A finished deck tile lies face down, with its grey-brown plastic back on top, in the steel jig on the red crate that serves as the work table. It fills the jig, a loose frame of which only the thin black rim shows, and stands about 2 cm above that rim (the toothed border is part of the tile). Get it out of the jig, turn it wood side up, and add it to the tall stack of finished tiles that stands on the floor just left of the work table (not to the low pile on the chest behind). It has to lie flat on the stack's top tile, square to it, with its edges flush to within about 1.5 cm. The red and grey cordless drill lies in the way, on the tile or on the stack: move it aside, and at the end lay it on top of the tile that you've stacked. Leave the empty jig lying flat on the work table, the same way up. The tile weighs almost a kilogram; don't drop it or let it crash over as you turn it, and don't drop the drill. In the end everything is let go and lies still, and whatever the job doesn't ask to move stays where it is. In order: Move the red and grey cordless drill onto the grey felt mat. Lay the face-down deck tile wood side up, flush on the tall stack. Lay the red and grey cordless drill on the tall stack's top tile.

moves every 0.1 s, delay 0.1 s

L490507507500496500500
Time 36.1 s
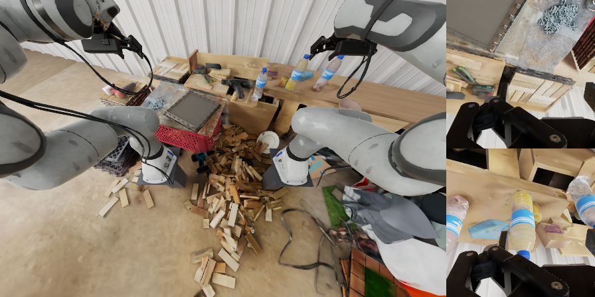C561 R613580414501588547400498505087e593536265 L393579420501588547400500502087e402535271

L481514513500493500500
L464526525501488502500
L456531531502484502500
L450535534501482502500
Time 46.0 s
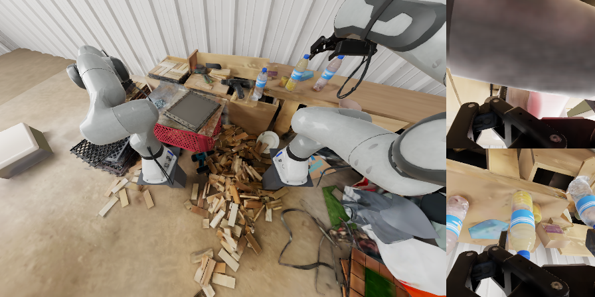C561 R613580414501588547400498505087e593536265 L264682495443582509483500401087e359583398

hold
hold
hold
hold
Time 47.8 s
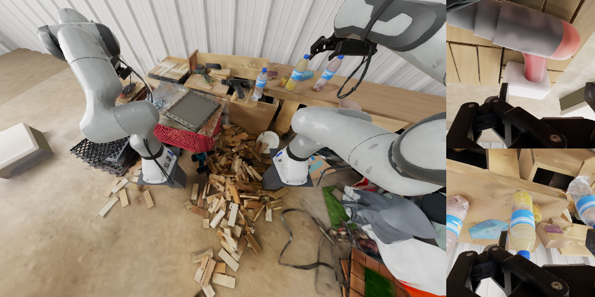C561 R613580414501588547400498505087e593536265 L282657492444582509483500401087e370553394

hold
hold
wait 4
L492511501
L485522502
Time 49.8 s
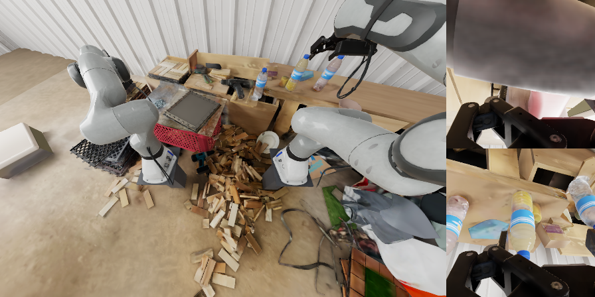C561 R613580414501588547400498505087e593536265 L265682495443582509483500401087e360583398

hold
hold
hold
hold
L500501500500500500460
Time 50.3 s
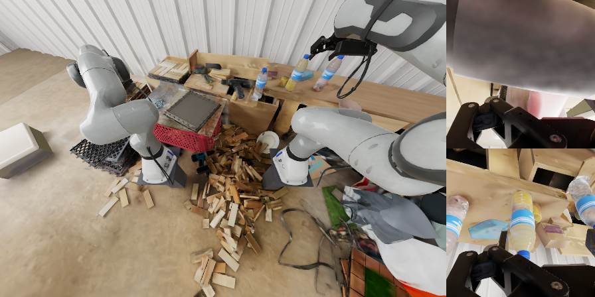C561 R613580414501588547400498505087e593536265 L265682495443582509483500401087e360583398

L500501500500500500460
L500501500500500500460
L500500500500500500460
L500499500500500500460
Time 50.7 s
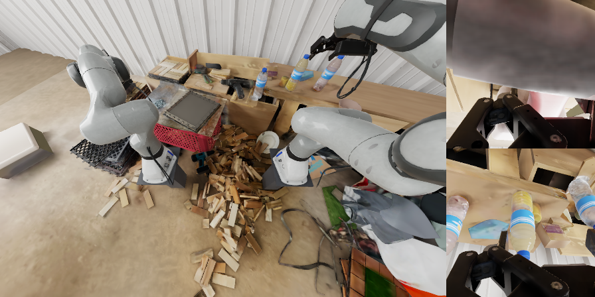C561 R613580414501588547400498505087e593536265 L265682495444582509483500401062e360583398

L499499500500500500460
L498488497499500500460
L498476497499500500460
L500456499500500500460
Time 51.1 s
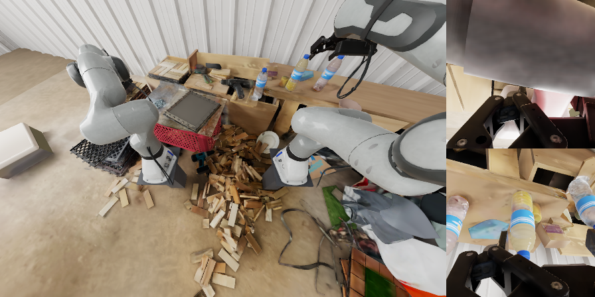C561 R613580414501588547400498505087e593536265 L265681494444582509483499401050e360581398

L501441505
L514446504501502501490
L525459503500504501490
L541478503501507501490
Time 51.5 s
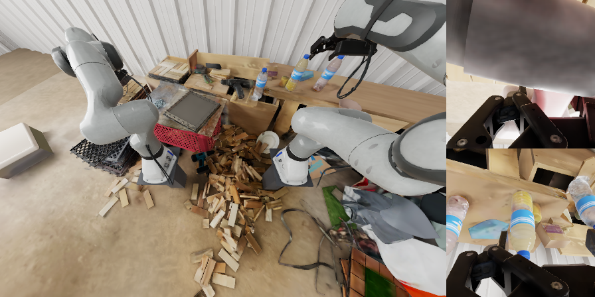C561 R613580414501588547400498505087e593536265 L268663495445583510482499402050e363567396

L545486503501507501490
L554491503501509501490
L559492504501510502490
L563490506502510502490
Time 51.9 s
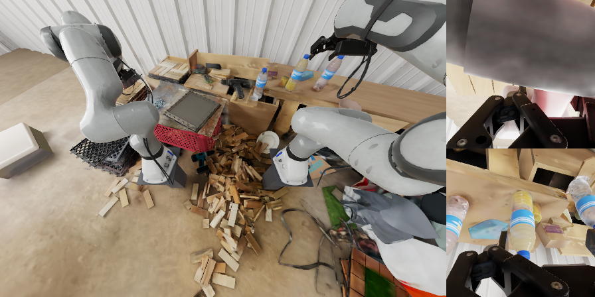C561 R613580414501588547400498505087e593536265 L289661495447583516470499405050e372553395

L562490504501509501490
L560491504501510501490
L559490505502510501490
L561491504502510501490
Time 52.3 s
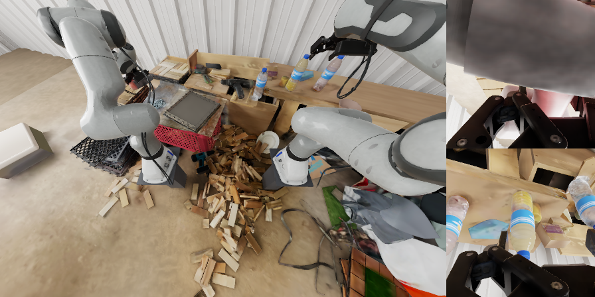C561 R613580414501588547400498505087e593536265 L316660496449583523456499410050e384543394

L562491505501510501490
L561491505502510501490
L561491506502510501490
L556492505502509501490
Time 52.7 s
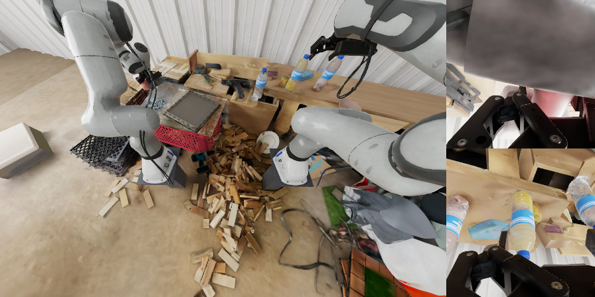C561 R613580414501588547400498505087e593536265 L343660497453583531443499418050e395537392

L551492505502508501490
L540503505502506501490
L532513504501505501490
L515523504501503501490
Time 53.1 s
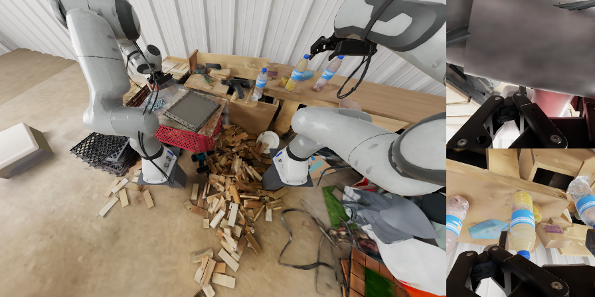C561 R613580414501588547400498505087e593536265 L363663497456583536435498424050e403536391

L504525506
L495516507
L497509507
L501498506502501500537
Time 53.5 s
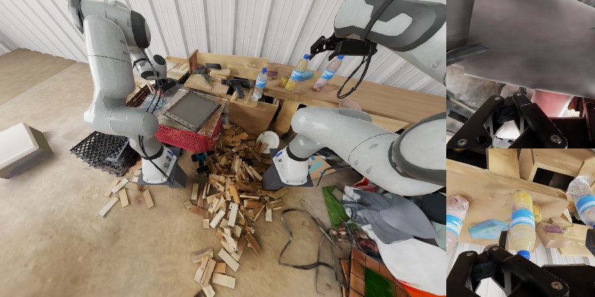C561 R613580414501588547400498505087e593536265 L365674497457583536434498425050e406542397

L501497505502500500537
L501497504501500500537
L501498502500501500531
L501500500500501500523
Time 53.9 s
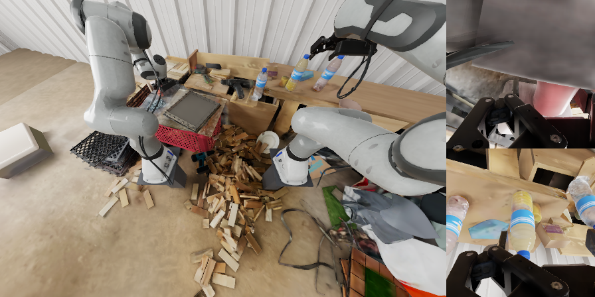C561 R613580414501588547400498505087e593536265 L365674498457582537434499425069e406543397

L501500501501500500514
L500500500500500500505
hold
hold
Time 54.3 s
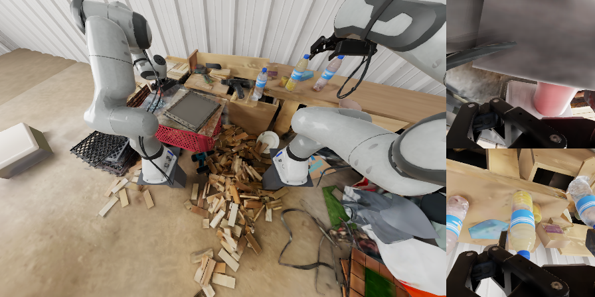C561 R613580414501588547400498505087e593536265 L365674498457582538433499425087e407543397

hold
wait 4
R490506499499498499500 L506490496
R479512498498495499500 L511480491
R462520497497492498500 L520465481499503498500
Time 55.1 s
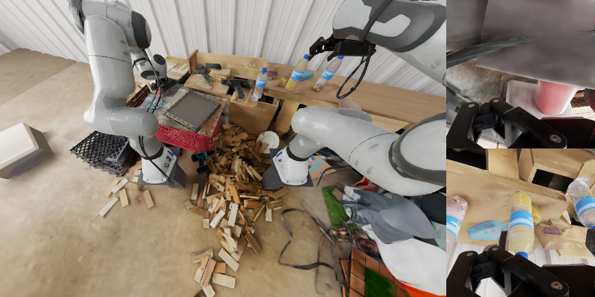C561 R611581414500589546400499503087e594536265 L367672497457582538433500426087e406540395

R454524496496491498500 L525458475498507495500
R447529496495489497500 L523466473495514491500
R447530496495489498500 L517478476494517488500
R468517499498494499500 L508493485496511491500
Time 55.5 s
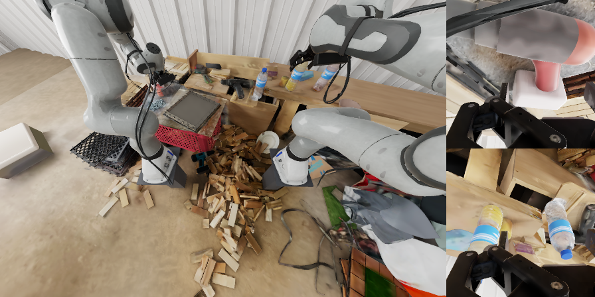C561 R592592412497592540401503488087e599536265 L376657489469587539423502436087e402527382

R468517499498494499500 L508495489496511492500
R481510499498495499500 L512496494497509495500
R464521497496493499500 L510494489495511491500
R480511500498496499500 L504494490497509494500
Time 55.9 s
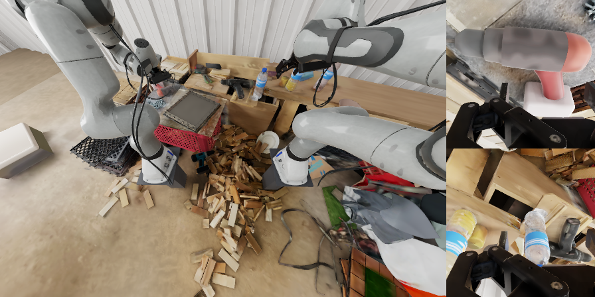C561 R580599411495593536402504478087e603532269 L379654485484591538415507448087e393523376

R464519498497493498500 L510494489496512491500
R479510500499495499500 L509495492497510493500
R464519498497493499500 L510493487495514490500
R458523497496491498500 L512490484494518488500
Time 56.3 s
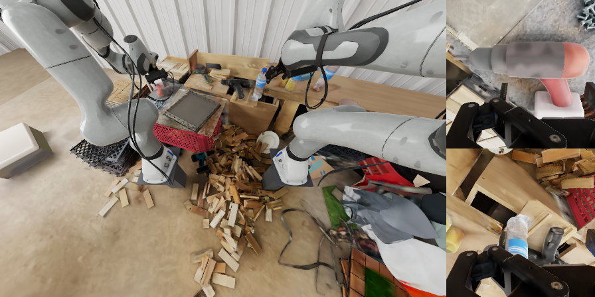C561 R569605411495595532405505470087e605526277 L382652481500594534409514461087e385522369

R441532495494488497500 L516488482493521485500
R442531498495489497500 L513488484493521485500
R447529498495489498500 L516490485493521485500
R445529497495489498500 L516489486494519486500
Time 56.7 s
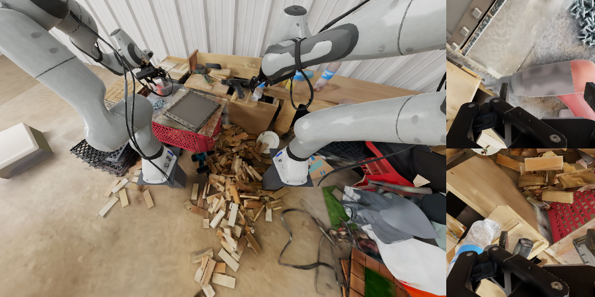C561 R547618409494597524411506454087e602516293 L387647473525595520405528488087e374522363

R445530497494489497500 L512490485494518487500
R444530497494488497500 L514494485494518488500
R445529497495488497500 L514495486494517488500
R446529497495489497500 L515498486494517488500
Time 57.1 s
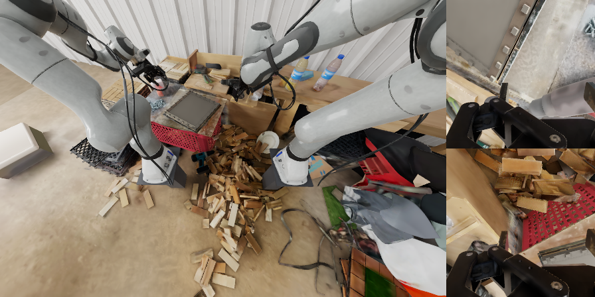C561 R525630407495599515421505438087e592510316 L393644466545589502411545510087e366526362

R446530497495489497500 L515500485494517488500
R445530499495489497500 L517504486493518489500
R446530499495489497500 L518508486493518489500
R448528498496490497500 L522513486493518489500
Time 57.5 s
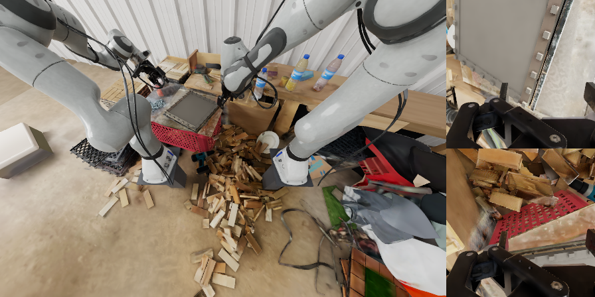C561 R503643405497600506433503425087e581512339 L400644459558579480426561527087e358534366

R452526498496490497500 L522516485494518489500
R463520499497492497500 L516515488495514492500
R473514500497495498500 L511510493496509495500
R488505502 L503504498498504498500
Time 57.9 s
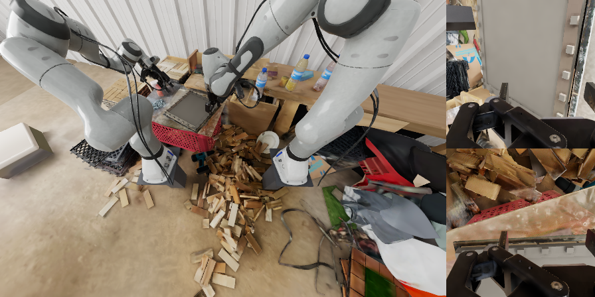C561 R485653404500600500444500417087e572520358 L409648453562568461443573537087e354544375

R497501500 L499503499
L498503500
L499503499
L499503499
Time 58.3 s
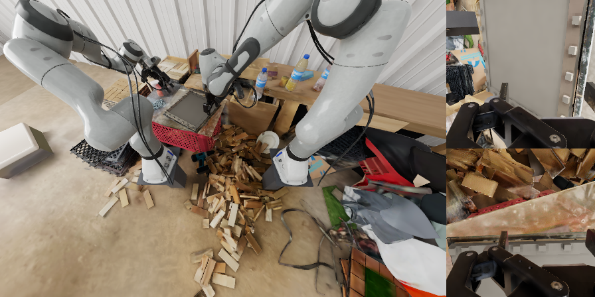C561 R483653405500600500445500417087e570521360 L410649453562567459445575537087e354546376

L499503500
L499503500
hold
hold
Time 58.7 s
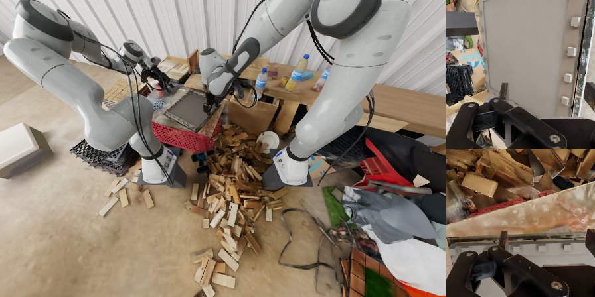C561 R483653404500600500445500417087e570521360 L409649453562567459444574537087e354546376

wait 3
R497513502 L504508498499500498500
R495526504 L507516497498500496500
R492538506 L510524495497500494500
R492537507 L509525496496500493500
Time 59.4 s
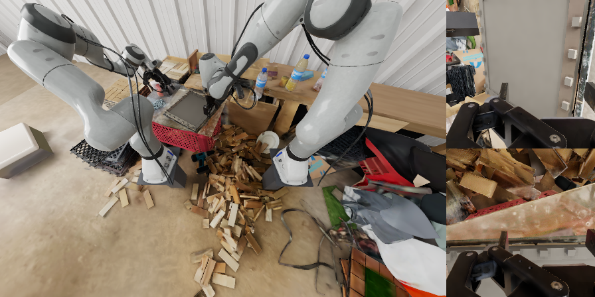C561 R482660405500600499445500417087e567524363 L411654451564564457447577535087e353549378

R493530506 L508520497497500494500
R491525505 L508516497498500496500
R490523506 L508513496
R489514507 L509507495
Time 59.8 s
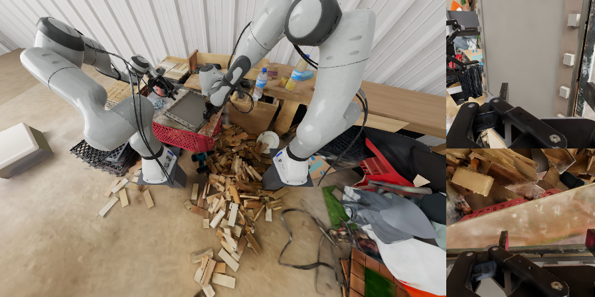C561 R480673407500600500445500417087e562532370 L415662450568558454452582532087e351557382

R490505507 L510502494
R491498506 L509498494
R493499505 L509497493
R493501504 L508498494
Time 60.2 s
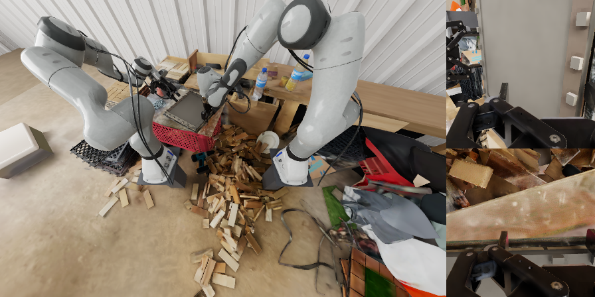C561 R476675410500600500445500417087e559535372 L418664448568558454452582532087e351557382

R493501505 L509498493
R493499504 L509494493
R493499504 L509489493
R492499504 L509483493
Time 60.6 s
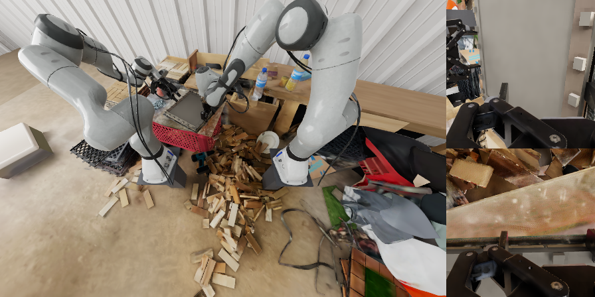C561 R476675410502600499445501416087e558536373 L419664447567559456451580533087e352555381

R492499504 L509479493498500498500
R489499506 L505481495498500498500
R485499509 L501486497498501498500
R479499513 L495491501498501497500
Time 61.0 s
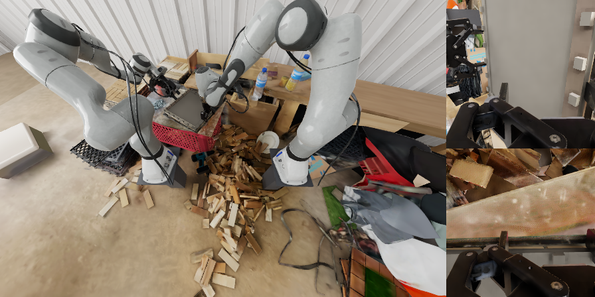C561 R475675410502600499445501416087e558537373 L418659448567560456450580533087e352552380

R475498516 L491493504498501497500
R474498517 L490497506
R474498516 L491498505
R479498513 L495500502
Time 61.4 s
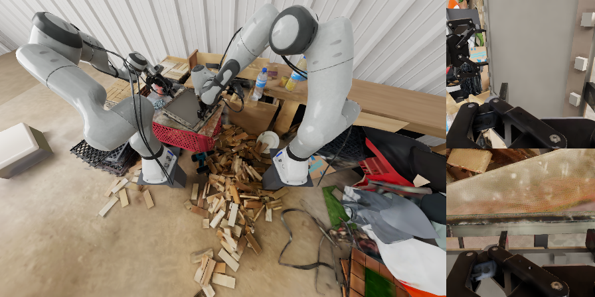C561 R469676414502600499445501416087e555541375 L412659452568559456451581533087e352554381

R482498511 L498502500
R489498507 L502505498
R493498505 L504505497
R494498504 L505501496
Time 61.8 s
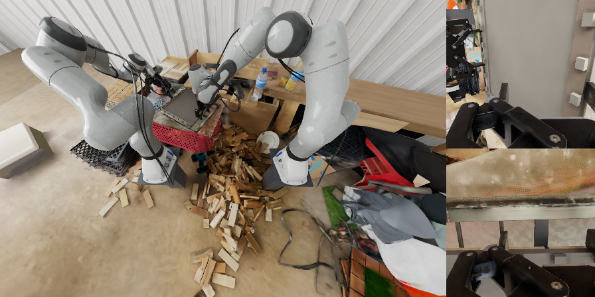C561 R466676416502600499445501416087e553543376 L409661454568559456451581532087e352557383

R496498503 L503502498
R497498502 L501503499
R498498501 L498504501
R500498500 L496504502
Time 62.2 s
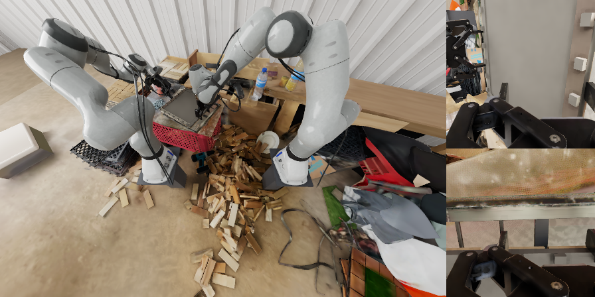C561 R466676417501600500445500416087e554543376 L408662454568558455452582532087e352558383

R501498499 L495502503
L496500502
hold
hold
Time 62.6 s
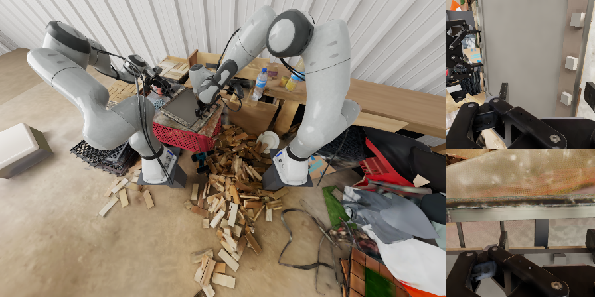C561 R466675416501600500445500417087e554542376 L407663455568557455452582532087e352560384

hold
L499505500
L498510500
L500514499
L503513499
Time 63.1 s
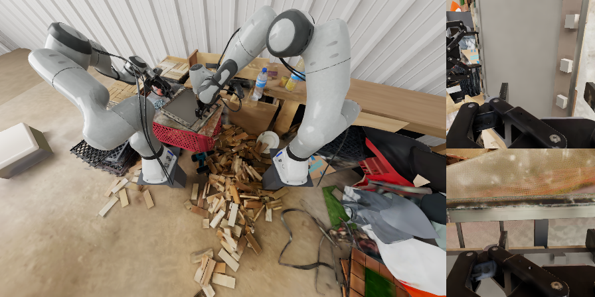C561 R466675416500600500445500417087e554542376 L407665455568557454453582532087e352561385

L508507496
L512502494
R501500500 L513499492
R502500499 L513496492
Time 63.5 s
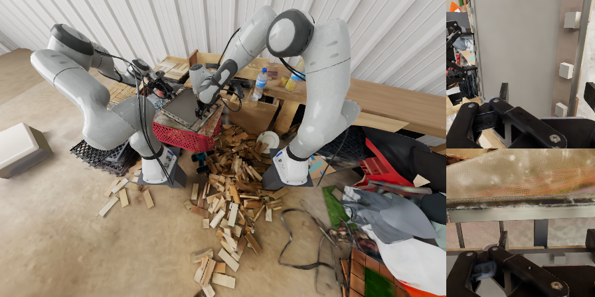C561 R466675416500600500445500417087e554542376 L410669453568557454453582532087e352562386

R503500499 L508490494
R503500498 L505483496
R503500498 L505468497
R503500498 L506457496
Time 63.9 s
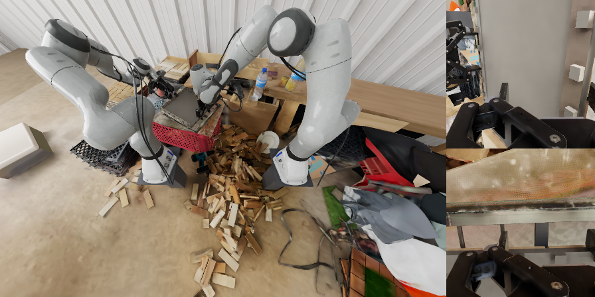C561 R467675416500600500445500417087e555541375 L413665451568558454452582532087e353557384

R503499498 L510451493
R503499498 L512451492
R503500498 L514456490500499500475
R503500498 L515460489500499499475
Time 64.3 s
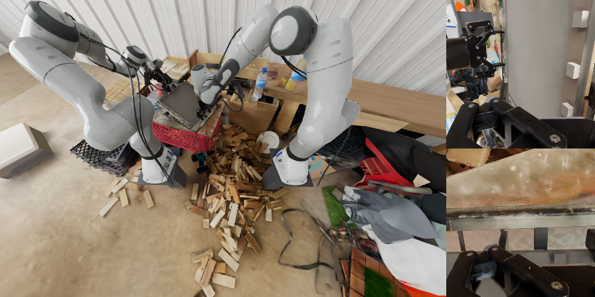C561 R468675415500600500445500417087e555540375 L416647449568558455452581532086e356546378

R502500498 L513471490499500499460
R501499499 L513479490499500499467
L509489494499500499477
R499499501 L507492495499499499486
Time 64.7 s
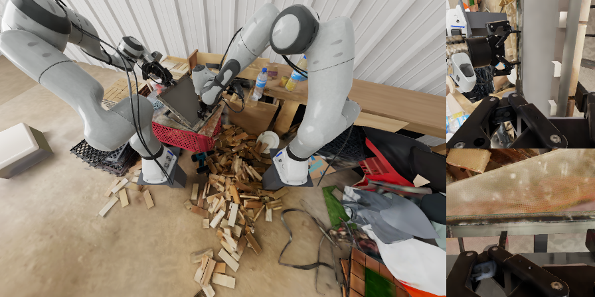C561 R470675414501600499445500417087e556540375 L420637447568558455452581533053e359538374

R498499501 L504496497499500499460
R498499502 L504497497500500499460
R498499502 L504497497500500499460
R498498502 L503498497499500500467
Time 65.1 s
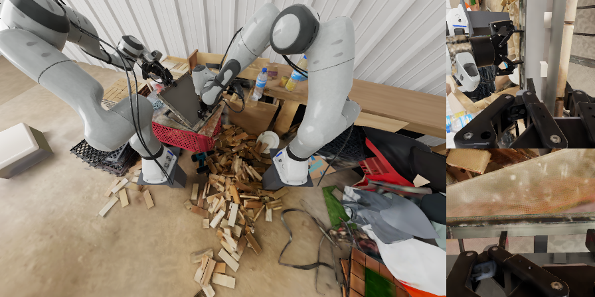C561 R470675414501600499445500417087e556540375 L420636446568558455452582532030e360537373

R498499501 L503498497499500500473
R498499501 L503498497499500500473
R498499501 L503498497499500499473
R498499501 L503498497
R498499501 L503499497
R498499501 L503499497
R498499501 L503499497
R498499501 L503499497
R498499501 L503499497
R498499501 L503499497
R498499501 L503499497
R502492499 L505490496500500501490
R505486497 L506482494501500503490
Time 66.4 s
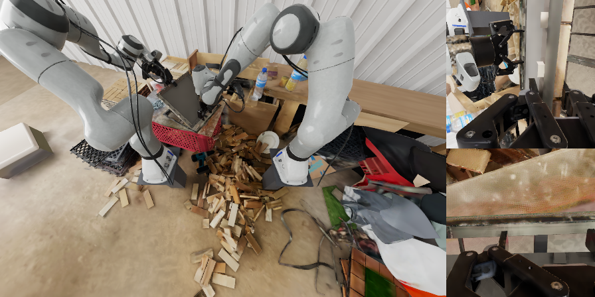C561 R470675414500600499445500417087e556539374 L420635446568558455452581532027e361536372

R512473493 L507466492504499506490
R520469488 L504457493506498508490
R530467487500501499500 L497446495508497511490
R534468490501503500500 L495441495508498512490
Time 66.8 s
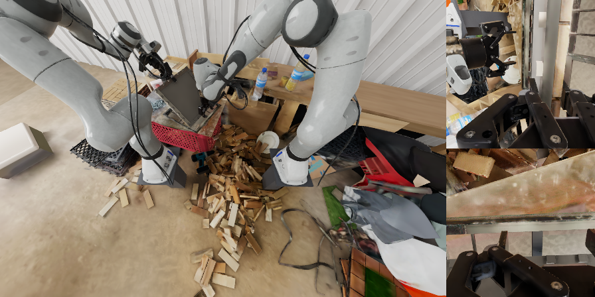C561 R474664412499600501444500417087e562531369 L422623444561568460443573537027e373524364

R540473494502506501500 L487439498509498514490
R543477497503507501500 L480441501509497514490
R546479499503508501500 L469446507509497515490
R545478498503509502500 L465448510510498515490
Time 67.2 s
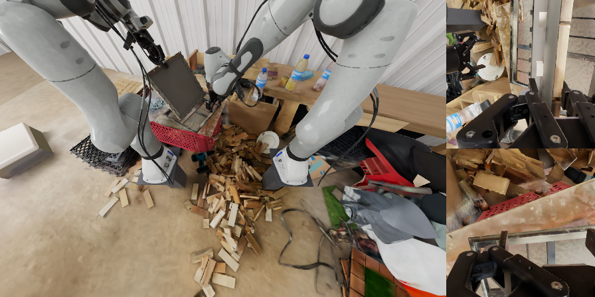C561 R489652411498600505437503423087e573519356 L416601444545584472427554543027e405511351

R545477498503509502500 L456456514510498515490
R546478498503508502500 L451464516509498514490
R545478498503508502500 L448474518508498515490
R546478499503508502500 L447477522508498515490
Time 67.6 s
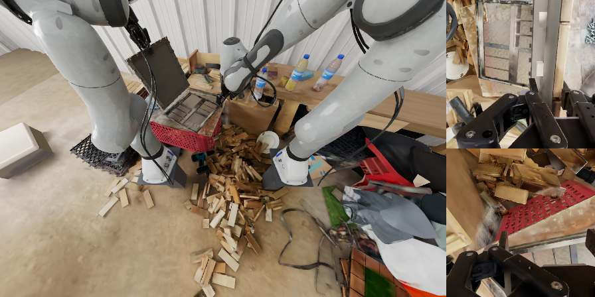C561 R506641411495599511427504432087e582511339 L398586450526595485416530546027e421512348

R546478499503508502500 L445483523508498515490
R545477499503509502500 L444487524508498515490
R545478498503509501500 L444493526508499515490
R545478498503508501500 L444496526507499514490
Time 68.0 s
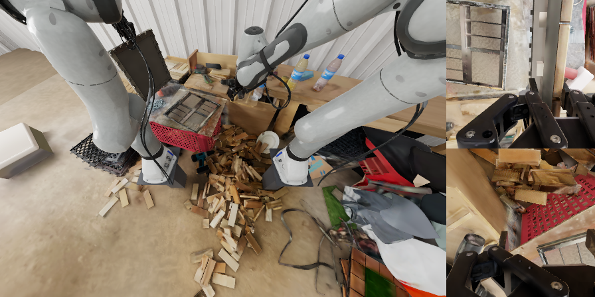C561 R524631412494598518418505442087e591510320 L376581459505600497411506546027e415512349

R545478498503508502500 L444500527507498514490
R546478499503508502500 L443502527508498514490
R545478498503508502500 L444506527507499514490
R544478498503509502500 L446509527507499514490e435509500
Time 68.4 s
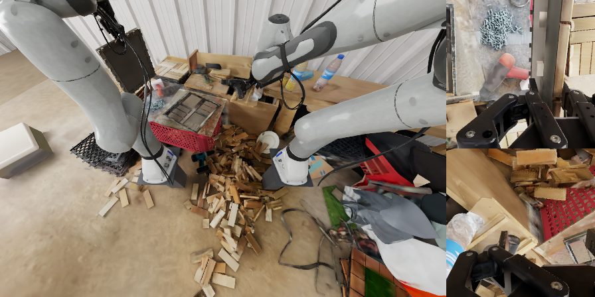C561 R542621413494597525412506454087e599513301 L354584469486599506411485543027e400512351

R544478498502509502500 L444512529507498514490
R544479498502508502500 L444513528507498515490
R545479499503508502500 L450514527506498515490
R545479499503508501500 L449517528507499514490
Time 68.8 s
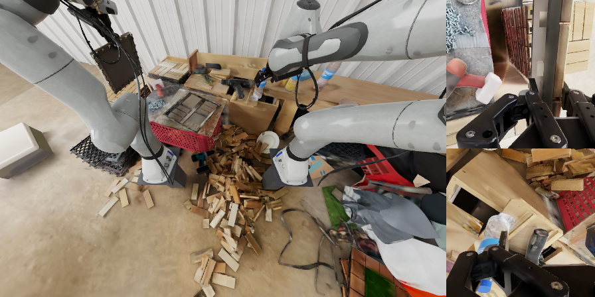C561 R559610413493595531406505466087e604521285 L333592479468594513414466539027e378517354

R545479499503508501500 L448522527506499514490
R544478499502509502500 L449524527506499514490e481518522
R544479499502509502500 L453524526506498515490e485519524
R543479499502508501500 L454524525507499516490
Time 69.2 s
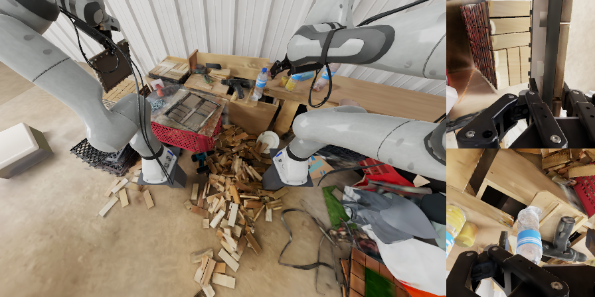C561 R577600414495593537402503479087e603529272 L315605489452586519421449534027e368525361

R543478500503508502500 L455529524507499516490
R544479499503508502500 L456533524507499515490
R543479498502508502500 L460534522506499515490
R542479499502508502500 L464533521506499515490
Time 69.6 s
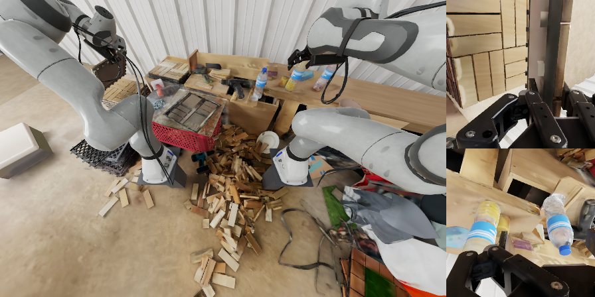C561 R595590414498590544400501492087e599535266 L298621497437574524431432527027e361535371

R537482500502507502500 L470529518505499514490
R531486499501506501500 L474525515505499512490e499524524
R523491498501504501500 L482514511504500509490e503516518
R520491499500503501500 L487506509503500508490
